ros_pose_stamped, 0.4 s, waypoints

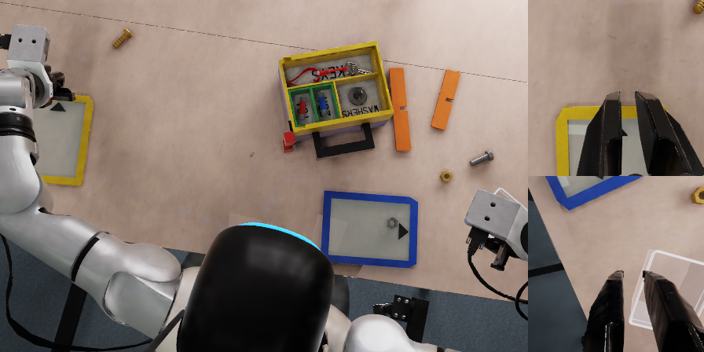R 215 -287 99, 3 26 -97, 99 -16 -1, 15. L 260 430 54, 46 10 -88, 22 -98 0, 11. Camera 56 7 920, 17 6 -98, 30 -95 0
right_pose: {position: {x: 0.2146, y: -0.2871, z: 0.0988}, orientation: {x: -0.757, y: -0.640, z: -0.096, w: 0.091}}
right_gripper: {position: 0.0149}
left_pose: {position: {x: 0.2601, y: 0.4297, z: 0.0539}, orientation: {x: -0.964, y: -0.106, z: -0.242, w: 0.025}}
left_gripper: {position: 0.0106}

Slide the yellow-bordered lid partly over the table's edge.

right_pose: {position: {x: 0.2145, y: -0.2869, z: 0.0987}, orientation: {x: -0.756, y: -0.641, z: -0.096, w: 0.091}}
right_gripper: {position: 0.0150}
left_pose: {position: {x: 0.2555, y: 0.4318, z: 0.0514}, orientation: {x: -0.966, y: -0.109, z: -0.234, w: 0.027}}
left_gripper: {position: 0.0114}
